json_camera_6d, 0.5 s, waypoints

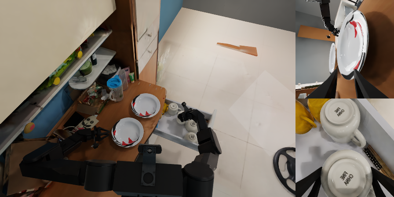R 287 136 1451, -32 12 94, 86 -39 34, 81. L -270 236 1197, 93 -1 38, -23 78 58, 29. Camera 1199, 0 -57 -82
{"right": {"position": [0.287, 0.136, 1.451], "rotation": [-0.411, -0.911, -0.023, 0.855, -0.394, 0.336], "gripper": 0.081}, "left": {"position": [-0.270, 0.236, 1.197], "rotation": [0.302, 0.625, -0.719, -0.225, 0.780, 0.584], "gripper": 0.029}}

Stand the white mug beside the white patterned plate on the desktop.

{"right": {"position": [0.275, 0.107, 1.390], "rotation": [-0.227, -0.974, -0.030, 0.824, -0.208, 0.528], "gripper": 0.040}, "left": {"position": [-0.205, 0.185, 1.177], "rotation": [0.229, 0.363, -0.903, -0.002, 0.928, 0.372], "gripper": 0.045}}
